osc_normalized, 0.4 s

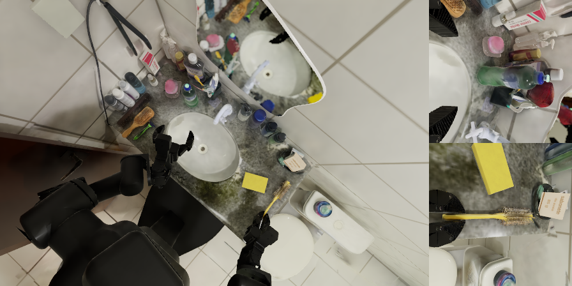R 291 -270 40, 63 3 -78, 6 -100 1, 11. L 333 250 117, 70 38 -60, 48 -88 0, 105. Camera 317 25 1070, 7 7 -100, 65 -76 -1

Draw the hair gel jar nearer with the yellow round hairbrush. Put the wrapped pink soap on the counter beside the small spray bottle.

[0.001, 0.022, -0.055, 0.015, -0.003, 0.000, 1.00, 0.000, 0.000, 0.000, 0.000, 0.000, 0.000, -1.00]
